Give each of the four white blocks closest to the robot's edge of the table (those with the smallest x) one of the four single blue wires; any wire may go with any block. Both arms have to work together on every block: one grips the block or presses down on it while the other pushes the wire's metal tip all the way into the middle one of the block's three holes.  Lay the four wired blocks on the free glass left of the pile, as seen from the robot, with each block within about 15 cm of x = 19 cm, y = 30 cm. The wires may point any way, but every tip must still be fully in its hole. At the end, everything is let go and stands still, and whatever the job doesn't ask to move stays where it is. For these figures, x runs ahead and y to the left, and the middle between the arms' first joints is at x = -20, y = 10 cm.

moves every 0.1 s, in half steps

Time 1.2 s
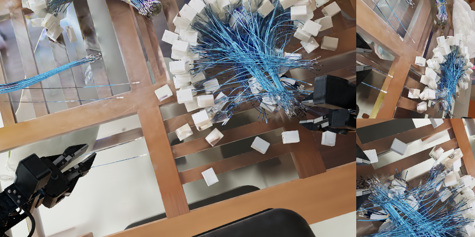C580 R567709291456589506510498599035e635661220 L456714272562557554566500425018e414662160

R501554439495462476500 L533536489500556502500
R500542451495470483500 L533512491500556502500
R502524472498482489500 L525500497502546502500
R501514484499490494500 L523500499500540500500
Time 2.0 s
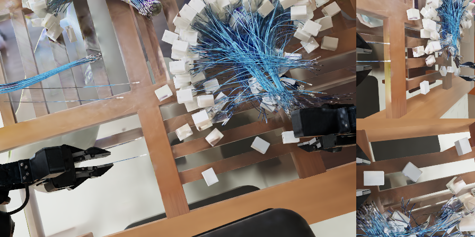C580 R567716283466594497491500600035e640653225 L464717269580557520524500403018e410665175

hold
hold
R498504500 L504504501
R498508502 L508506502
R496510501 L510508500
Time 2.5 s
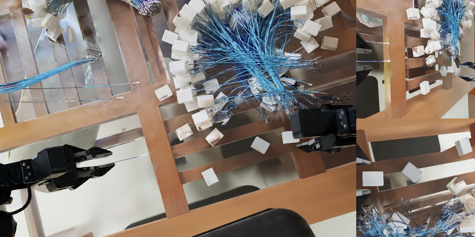C580 R566717283466594497491500600035e640654225 L465718269580557520524501403018e410666175

R498508502 L508506502
R496506501 L508506502
R495508503 L508508502
R495510503 L510508500
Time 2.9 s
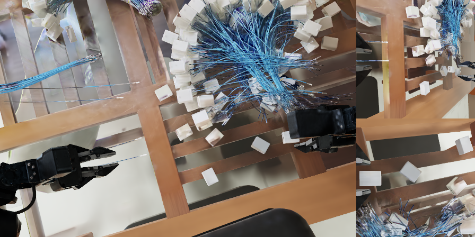C580 R565719283466594497490500600035e640654226 L467719269580557520524501403018e411667176

R498508502500498500500 L508506500
R498506502 L508506502
R496508501 L510506502
R496510501 L510508502
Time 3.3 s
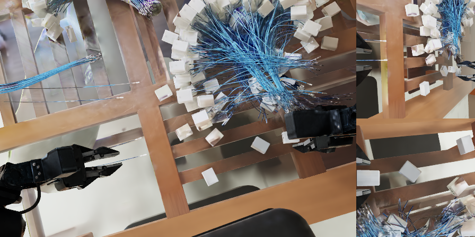C580 R565720283466594497490500599035e639655226 L469720269580557520524501403018e412668176

R496508501 L508506502
R496508501 L508506502
R496508501 L508508502
R498508502 L510508502
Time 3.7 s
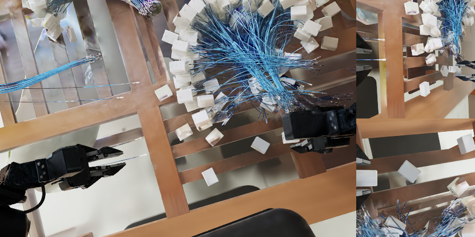C580 R564722283466594497490500599035e639655227 L470721270580557520524501403018e413669176

R498506502 L508506502
R496508501 L508506502
R496510501 L508508502
R496508501 L508508502
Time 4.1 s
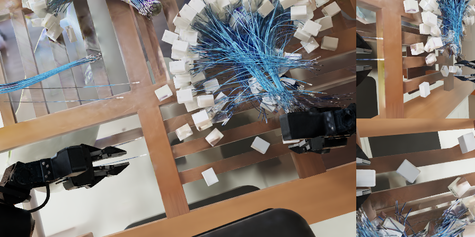C580 R563723283466594497489500599035e639656227 L472722270580557520524501403018e414670177

R498506502 L505506503
R498506502 L505506503
R498504502 L504504501
L502504500
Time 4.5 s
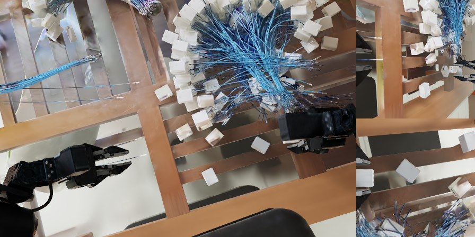C580 R563724283466594497489500599035e638656228 L473723270580557520524501403018e414670177

L500504500
L500506500
L500506500
L500504500
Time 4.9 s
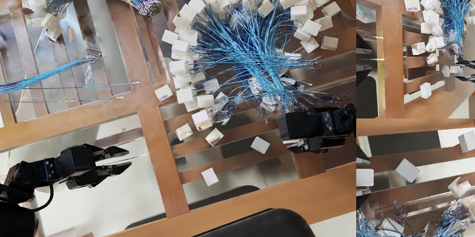C580 R563724283466594497489500599035e638656228 L473724270580557520524500403018e414671177

L500504500
L500504500
L500506500
L500500500
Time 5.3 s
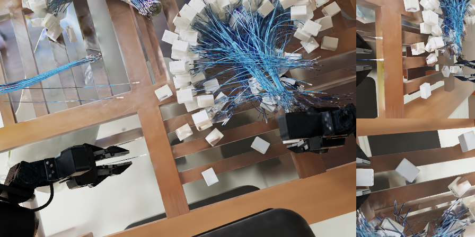C580 R563724283466594497490500599035e638656228 L473724270580557520524501403018e415671177

hold
hold
hold
R500502500500500500494 L500502500500500500491
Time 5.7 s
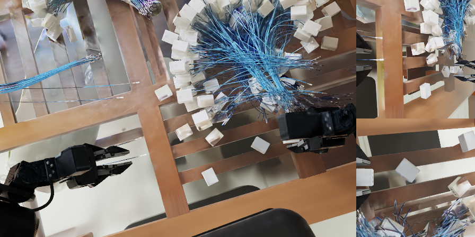C580 R563724283466594497490500599034e638657228 L473724270580557520524501403016e415671177

R500504500500500500494 L500502500500500500491
R500504500500500500467 L500502500500500500486
R500502500500500500470 L500502500500500500491
R498500500500500500477
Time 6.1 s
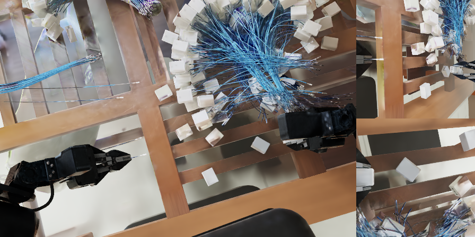C580 R563725283466594497490500599024e638657228 L473724270580557520524501403001e415671177

R498500500500500500477
R500500498500500500477
hold
hold
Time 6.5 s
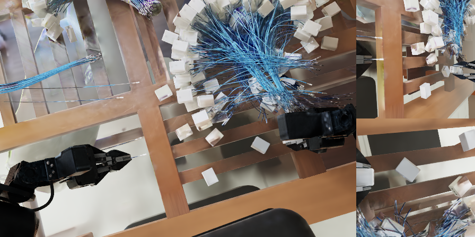C580 R563725283466594497490499599024e638657228 L473724270580557520524501403001e415671177

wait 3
R500490500 L500496500
R500480500 L500492500
R486458499 L493482496
R472440496500498500490 L485472493
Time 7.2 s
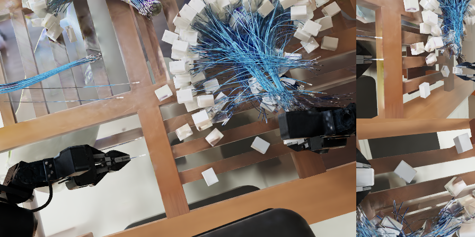C580 R562720282467594496491501600024e638657230 L472722270580557520524500403001e413669176

R431438489502492502490 L463466484500496500500
R399446485502486502490 L444466474500494500500
R371466481502482502490 L429478467502492500500
R360480487506480501490 L424488463500492500500
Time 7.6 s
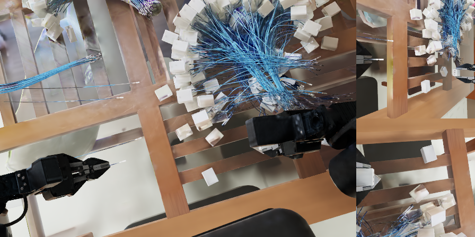C580 R544713278467594493485502599024e629663248 L461717265579557524528501404001e409661170

R347488480503478503490e362562640 L424498461498492502500
R335488477504478501490e336560629 L429502467500492502500
R331490476504478501490e318566588 L447510472
R338494472503480503490 L457518479498496500500
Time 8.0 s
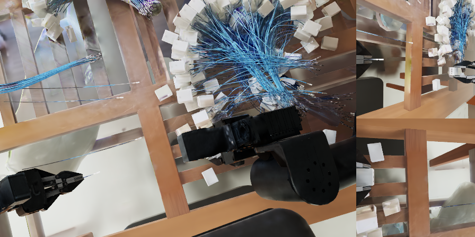C580 R515711273468594491473500596024e600675267 L448719259577558527533501406001e406655165

R353504471502486502490 L467518483
R359506472500488502490 L468516485500496500500
R360504474500490500490 L478512489
R360502476500492500490 L485508493
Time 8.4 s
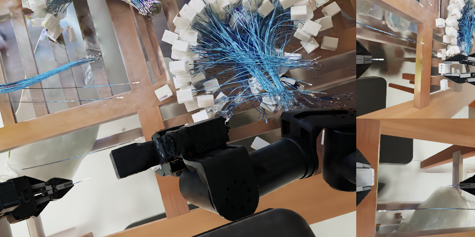C580 R487713268468594488466501594024e572680268 L443722256577558528535500406001e406654163

R366510478 L500502500
R374518479 L511500504
R408538482 L519496508
R437554487 L519494508
